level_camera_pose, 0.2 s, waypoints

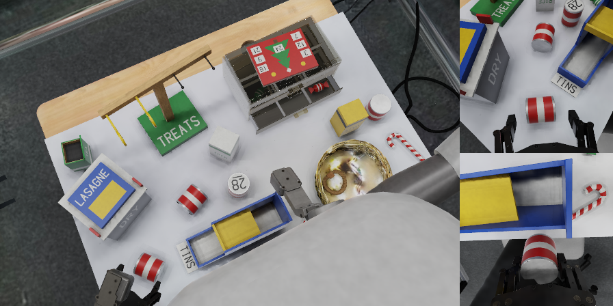R 109 908 48, -17 98 -7, 92 18 34, 50. L -178 914 1, 28 71 65, 92 0 -40, 72. Camera 1012, 0 96 27, 100 0 0
R527727262483598493592518534050 L455728250528571565592500460072

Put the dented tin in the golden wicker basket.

R533726266483598493590519539007
